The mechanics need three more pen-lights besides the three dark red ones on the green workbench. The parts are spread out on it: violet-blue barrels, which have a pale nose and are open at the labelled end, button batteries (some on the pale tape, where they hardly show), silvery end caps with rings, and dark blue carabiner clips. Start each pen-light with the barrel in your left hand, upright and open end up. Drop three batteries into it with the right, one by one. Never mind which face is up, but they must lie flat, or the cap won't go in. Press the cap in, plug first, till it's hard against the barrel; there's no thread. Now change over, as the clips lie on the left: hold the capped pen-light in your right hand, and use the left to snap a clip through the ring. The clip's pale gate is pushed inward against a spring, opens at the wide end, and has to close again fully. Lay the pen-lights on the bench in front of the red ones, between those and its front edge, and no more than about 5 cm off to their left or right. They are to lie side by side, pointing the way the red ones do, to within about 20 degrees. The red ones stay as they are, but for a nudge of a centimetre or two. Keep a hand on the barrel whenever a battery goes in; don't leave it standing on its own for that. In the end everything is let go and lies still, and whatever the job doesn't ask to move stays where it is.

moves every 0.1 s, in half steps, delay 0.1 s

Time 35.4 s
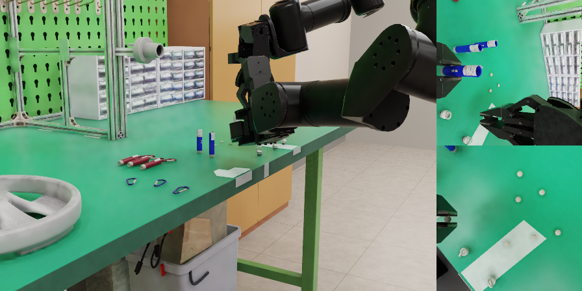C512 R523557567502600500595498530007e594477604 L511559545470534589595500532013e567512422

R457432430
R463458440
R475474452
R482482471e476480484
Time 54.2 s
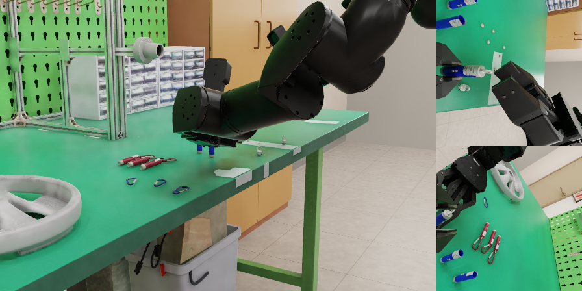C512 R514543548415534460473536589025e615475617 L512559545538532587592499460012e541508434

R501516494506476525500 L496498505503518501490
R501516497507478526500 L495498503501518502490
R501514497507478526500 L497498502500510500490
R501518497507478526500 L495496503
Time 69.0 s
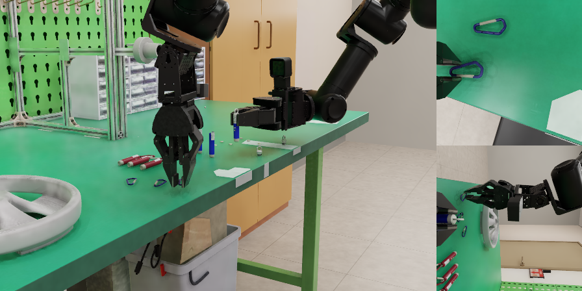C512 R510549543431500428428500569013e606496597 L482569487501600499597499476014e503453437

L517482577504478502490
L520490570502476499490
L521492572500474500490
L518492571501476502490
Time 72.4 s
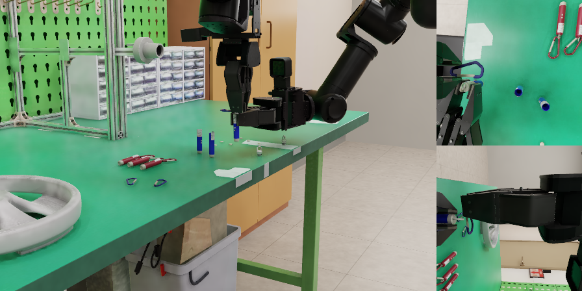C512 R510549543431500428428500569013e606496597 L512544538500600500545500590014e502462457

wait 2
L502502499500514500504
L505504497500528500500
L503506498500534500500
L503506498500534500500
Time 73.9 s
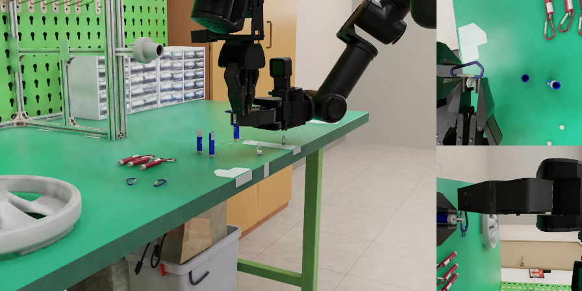C512 R510549543431500428428500569013e606496597 L513545537499600500565501576014e502459461

L507500507
L507500507
L506500506
L505500504
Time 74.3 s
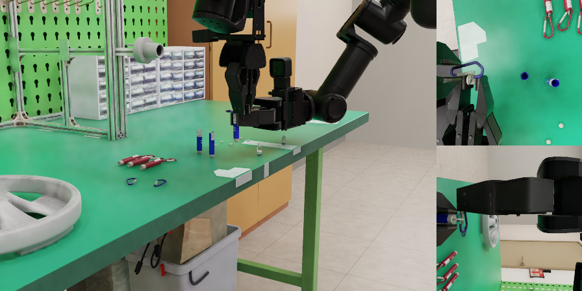C512 R510549543431500428428500569013e606496597 L514545538499600500565501576014e502459462

L504500502
L504500502
L504500502
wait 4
L504500502
L505500504
L506500501
L506500499
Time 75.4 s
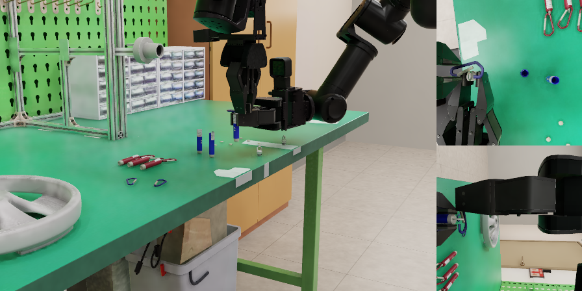C512 R510549543431500428428500569013e606496597 L514545539499600500565501576014e502459463

L509500495
L509502492
L508502490
L505502490e497490495
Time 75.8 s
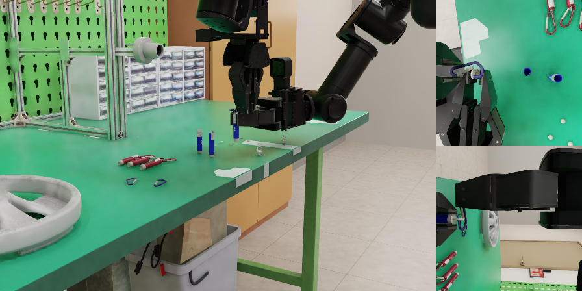C512 R510549543431500428428500569013e606496597 L516544539499600500565500576014e502459462

L504504488e497488495
L502502487
R498498504 L503500489
R499500506 L502502492
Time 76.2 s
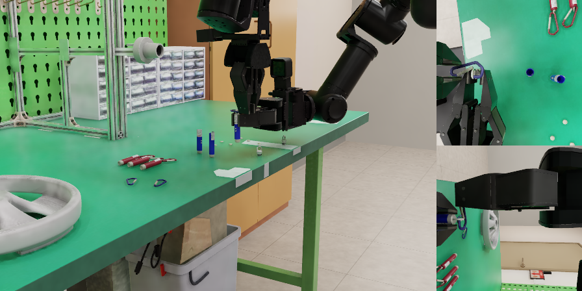C512 R510549542431500427427501569013e606496597 L516545538499600501565500576014e502458461

R497500507 L502502492
R497500507 L500502493
R498500504 L500502493
R498500504 L500502493
R496500505 L500502493
R498500504 L500502493
R498500504 L500502493
R498500504 L498502497
R498500504 L496504500
R498500504 L493504504
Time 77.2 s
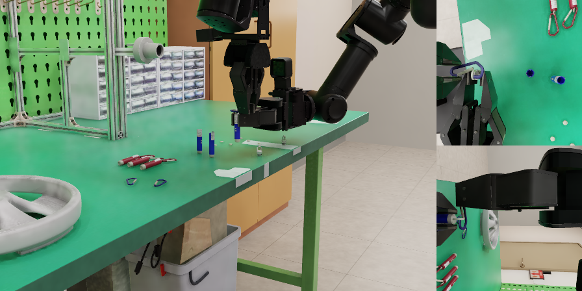C512 R510549542431500428428501569013e606496597 L516545538499600500565500576014e502458461

L491502505
R505502497 L490500504
R505502497 L494498501
R503502498 L496498500
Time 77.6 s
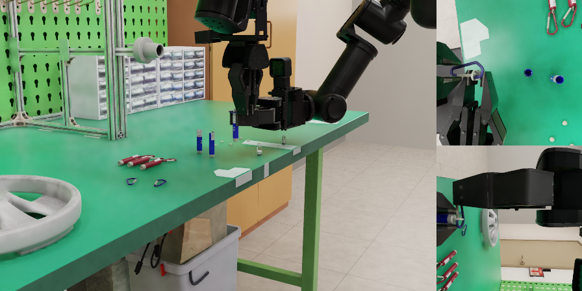C512 R509549543430500428428500570013e606496597 L516545538500600500565500576014e502458462

L496498500
L496498500
L496498500
L496500500
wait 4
L501500497500500500490
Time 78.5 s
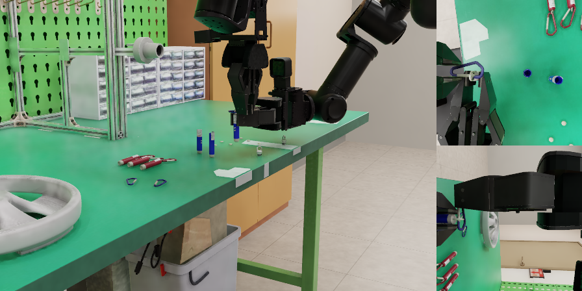C512 R510549543431500428428500569013e606496597 L515545538499600500565500576014e502458462

L503498493
L506498491
L508500490
L505500492500500500515
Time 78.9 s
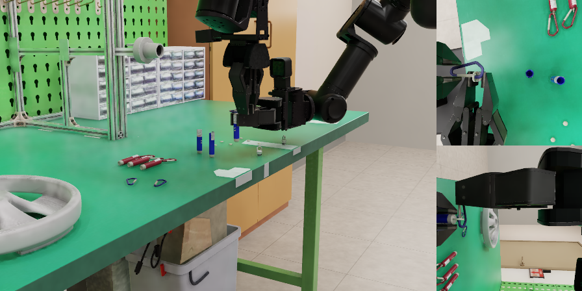C512 R510549543431500428428500569013e606496597 L516545538499600500565500576014e502458462

L502502496499500498515
L501502497499500498512
hold
hold
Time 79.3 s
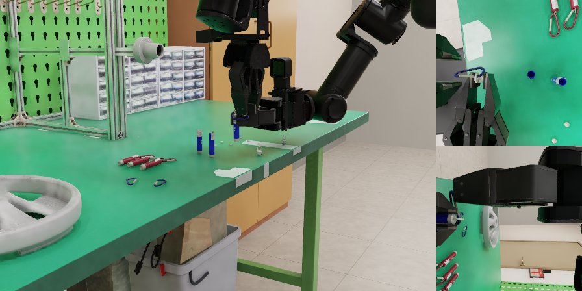C512 R510549543431500428428500569013e606496597 L516545537499600500565500576027e502458461

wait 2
L500476500502500499500
L500452500503500498500
R500500500532500532490 L484458508514500489500
R500500500563500564490 L476480510525502480500
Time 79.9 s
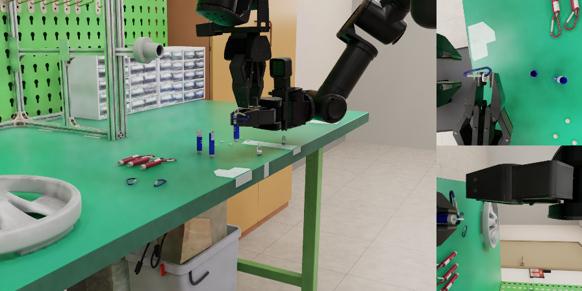C512 R510549543431500428428493569013e606496596 L517540537503600502566496575027e501456459

R497502499571500574490 L466500507527498479500
R494498501573500577490 L473508505526498477500
R492494502580498585490 L475514501525500475500
R493486504588498596490e505446562 L473514502525500475500
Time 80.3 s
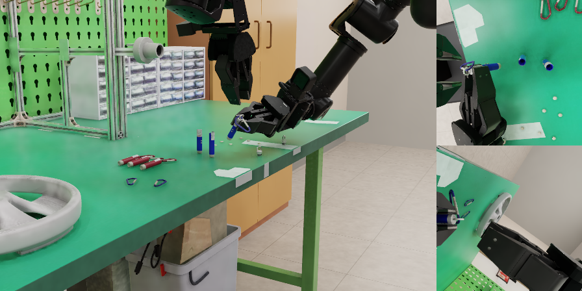C512 R511552542430502428443437553012e600495594 L512539539520596522565471571027e501457452

R494472509592496608490e529454569 L472514503525498475500
R492462510594496614490e540466562 L473512502525498475500
R491456505561496580490e530478540 L473514502525498475500
R496462500523498537490e514488519 L474514504526500474500
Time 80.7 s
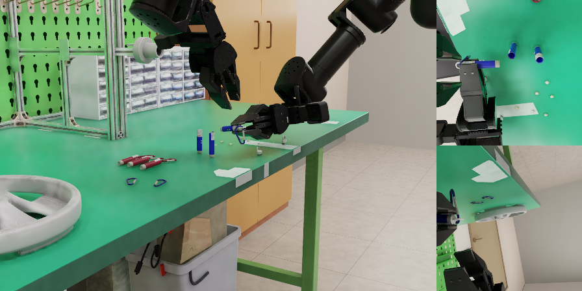C512 R510553543431503428489401506013e602488602 L507540541536584540558446561027e502461451

R497482502501500509490 L478514506526500474500
R498496501 L478512506524498474500
L478512506524500474500
L476514507525500475500
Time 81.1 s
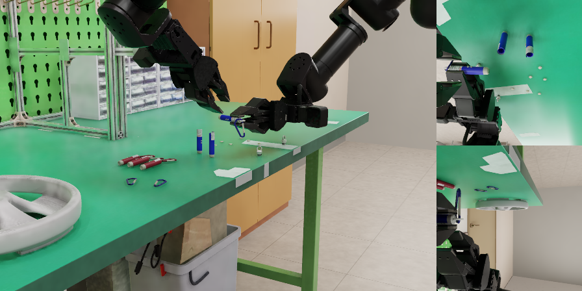C512 R510549543431500428500400500013e604487604 L502542542551566555546425548027e503465456

L489520516521500477500
L502530522520500479500
L515530524512500488500
L519530516
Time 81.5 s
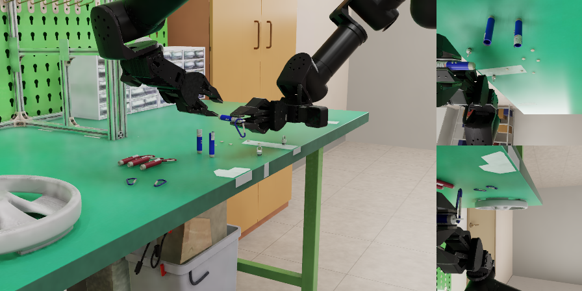C512 R510549543431500428500400500013e604487604 L500544546561547564533412533027e506470467

L518520515
L516514514
L513512510
L511510510
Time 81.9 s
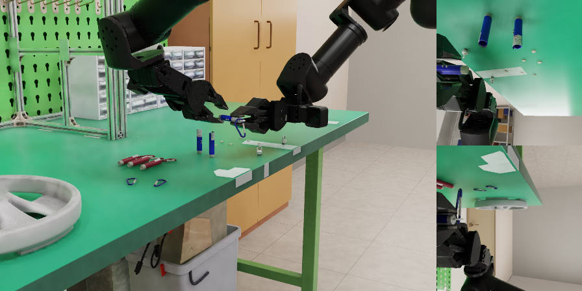C512 R510549543431500428500400500013e604487604 L503547549561547564533412534027e507472470

L512510509
L513510510
L513510510
L510506508
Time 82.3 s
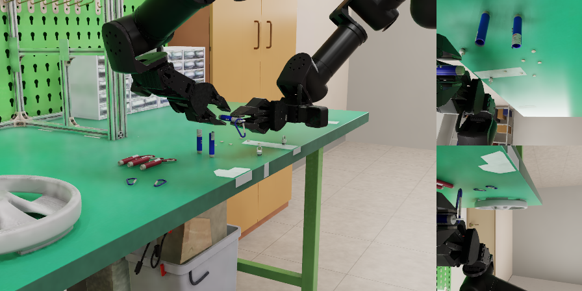C512 R510549543431500428500400500013e604487604 L505549551561547564533412534027e508473471

L504504502
L502504499
L502504499500500500473
L502504499500500500473
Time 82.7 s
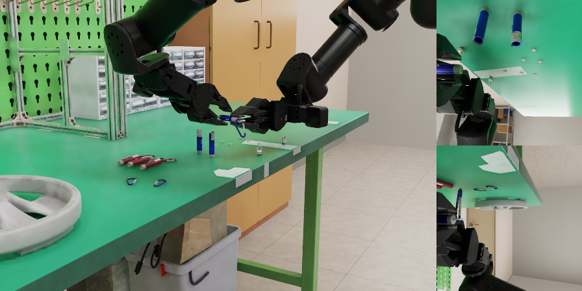C512 R510549543431500428500400500013e604487604 L505549551561547564533412534027e508474471

L502502499499500498484
L503500501499500498488
L503500501500500500488
L503500501500500500488
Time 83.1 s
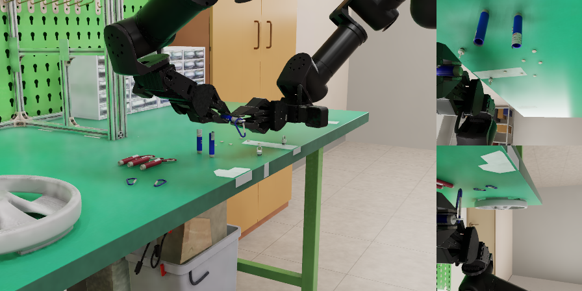C512 R510549543431500428500400501013e604487604 L505550551561547564533412534012e508474471

hold
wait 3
R498500501500500500514 L501500502500500500509
R498500501500500500514
R500498500500500500512
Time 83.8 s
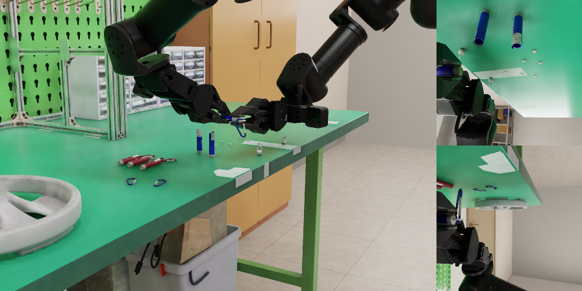C512 R510549543431500428500400500018e603487604 L506550551561547564533412534013e508474471

hold
hold
R499500506
hold
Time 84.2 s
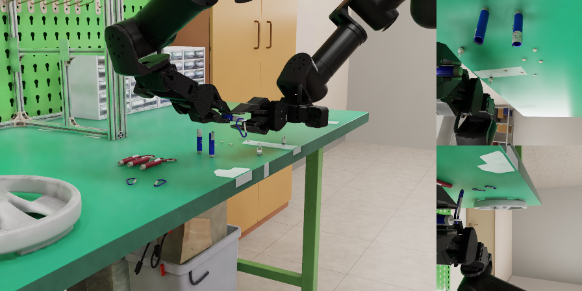C512 R510549543431500427500400500026e604487604 L506550552561547564533412534013e508474471

R516500518
R533498534
R544502545 L480496479
R547504546 L461494460500498500500
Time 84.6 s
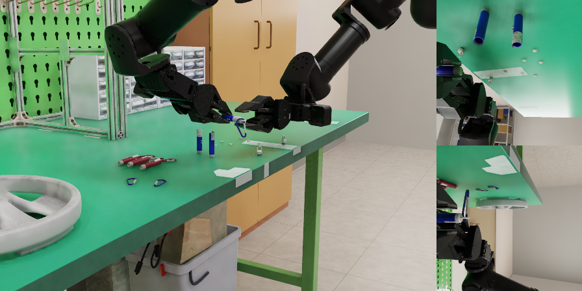C512 R513549547431499428500400501026e606486606 L506550551561547564533412534013e508474471

R529504529 L453498461488484500500
R511502510 L461500475480474498500
R503500498470500467500 L473498486481472495500
R502502499439500434500 L485506491478470495500
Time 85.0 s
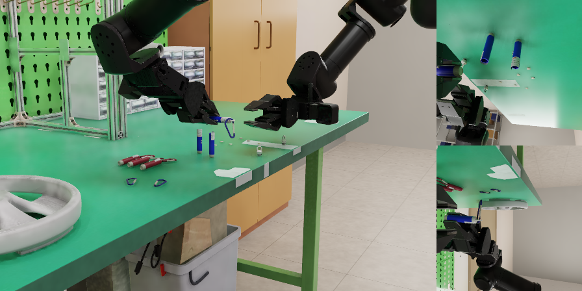C512 R518549552431500428495400506026e609485609 L498550545553553566527415546013e507473465

R499504498432498427500 L488508491478470495500
R501508497431498425500 L488510488480470494500
R504512495431498425500 L489512490480472494500
R509514492428498425500 L493512488478472495500
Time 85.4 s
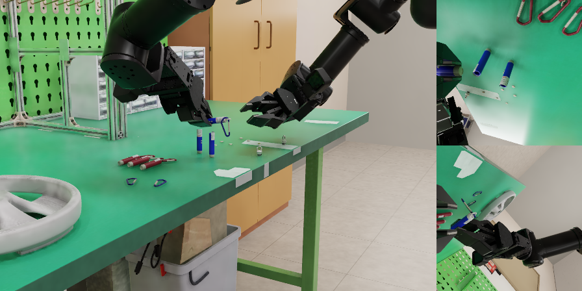C512 R517547553430500429449430550026e604490602 L494551544540563567512424564013e507475454

R511512491424498422500e543528497 L491510489479472496500
R515506493435496437500e541516510 L499506491489484497500
R520504497423498425500e548498529 L500504493489484497500
R516508507444512440500e547476546 L491506494481474495500
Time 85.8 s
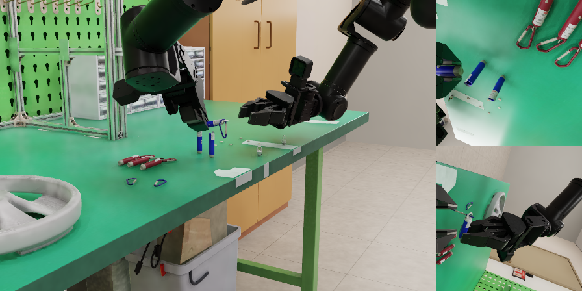C512 R516549553430501429431476568026e608493601 L492553542530571564498433574013e508476444

R513502513471526461500 L493508493478472495500
R506498522495530477500 L494508494479472496500
R503500524501530478500 L493506493479472496500
R502502522501530478500 L493506493480472494500e511516484
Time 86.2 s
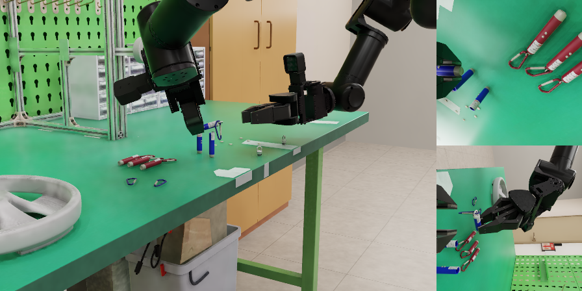C512 R517550556418510443444508582026e615488609 L489555541518580557479446582013e509475438

R501500521500528481500 L491506494480472494500e513522490
R502502522500530481500 L493508497481472495500
R502504522501530478500 L494506499479472496500
R503502520501530478500 L496506500479472496500
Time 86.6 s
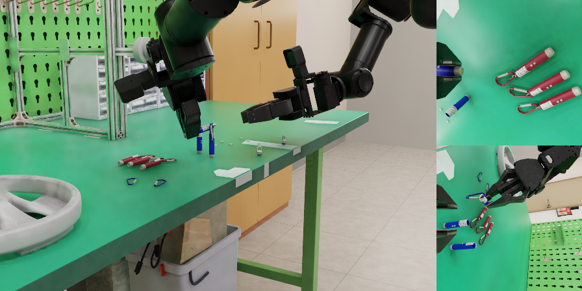C512 R517552562410523464466514593026e619482615 L485557538509588546460461583013e510478436

R501500521500530481500e516488511 L496504500481472495500e512530519
R502502518500530481500e513494506 L493502500481472495500e515538524
R501502521499532479500 L496508500481470493500
R502502518499530479500 L494510499480472494500
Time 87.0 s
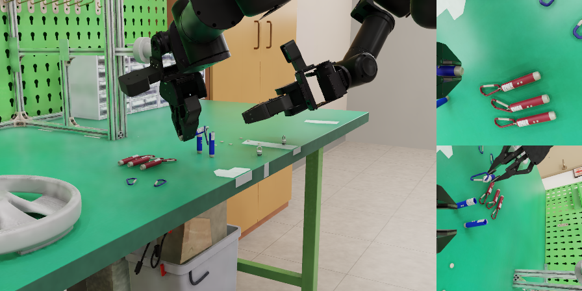C512 R517553567409538486492517598026e621479617 L483559536503595532441476577013e512482441

R498498520500530481500 L490506499479472496500
R497498518500530481500 L484502501478472499500e508524551
R495498515500528481500 L485500502480472498500e510522555
R494500513500528481500 L493510500480470494500
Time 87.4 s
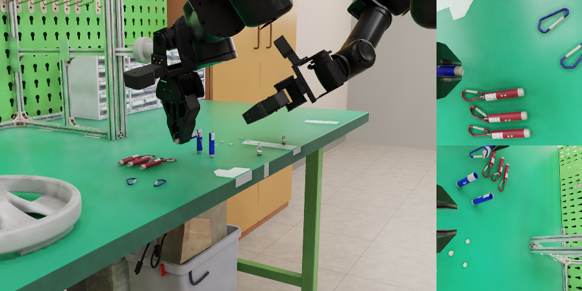C512 R518554573415552508519515597026e618478617 L480560535500599516425489565013e513485449

R495500515500530481500 L487514494478470495500
R496498512500530481500 L479516492486480499500
R494498513501528483500 L477524486494490501500
R493500516498528482500e476512484 L478530476
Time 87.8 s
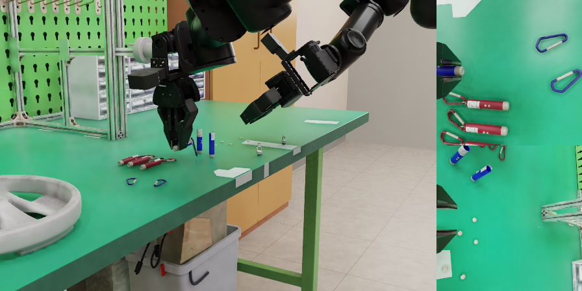C512 R518555578428564527543510590026e613478615 L478564533502600504415499552013e513487458

R494504520497530480500e478512483 L487532475
R496506521492530479500 L488530472
R496508521487528480500 L486526473
R493506528487524482500 L488518477
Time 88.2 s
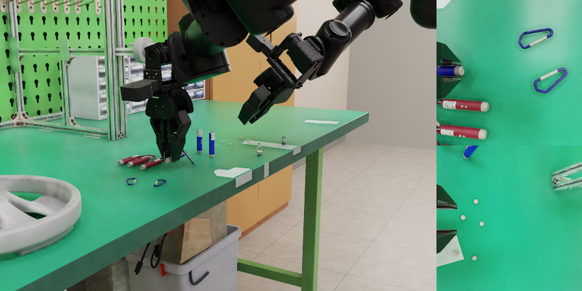C512 R518556583445574538561505579026e609479612 L475569529501600504414499551013e514488457

R491504524489520486500 L490514480
R494504520491516489500 L492510484
R495504515490512492500 L494508487
R497504514491510494500 L496506490
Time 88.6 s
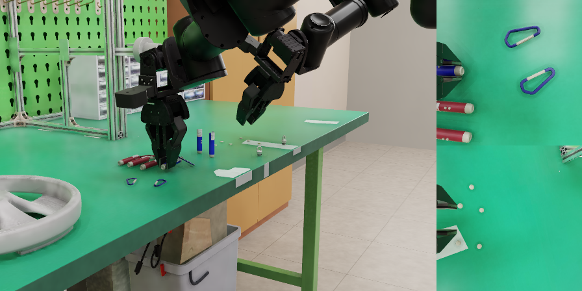C512 R518558588461584538574504567026e606478611 L473572525501600504414499551013e514488455

R496502512491508494500 L496506493
R496504509491508494500 L496506493
R496504512492508495500 L495504491e506510499
R497504507493504497500 L498504492e507510500
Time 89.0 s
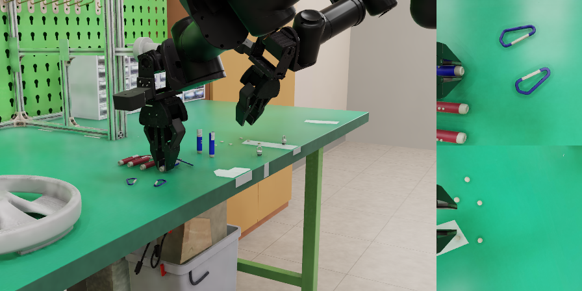C512 R518559591468588535578504562026e605478611 L472573524501600504414499551013e514488455

R497500502 L503506498
L504502502
hold
hold
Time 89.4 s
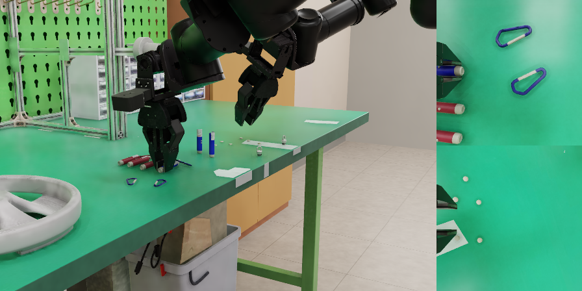C512 R517560591469589533579505561026e605477611 L472573523501600504414499551013e515490454

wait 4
L500502500499500498514
L500502500499500498506
hold
hold
